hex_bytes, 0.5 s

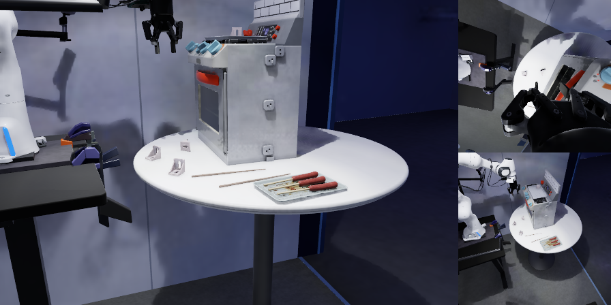R -215 26 1260, 4 100 -2, 78 -2 63, 59. Camera 367, 0 29 96, 100 0 0

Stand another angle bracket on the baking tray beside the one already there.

8377DFB098007666EF4FE
